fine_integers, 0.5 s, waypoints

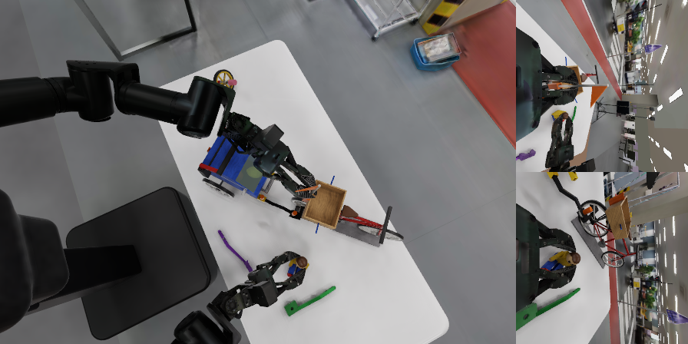R 530 -291 75, 89 -3 -45, -5 -100 -3, 35. L 616 -125 253, 44 -83 -33, -88 -47 0, 6. Camera 449 -166 899, 10 22 -97, 91 -42 0
53000,-29055,7544,26668,-851,16515,3540,61559,-12521,25259,18604,-11191,13146,553

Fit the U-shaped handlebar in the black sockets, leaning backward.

53036,-29028,7523,26634,-837,16548,5208,61447,-12499,25080,18605,-11196,13141,3437
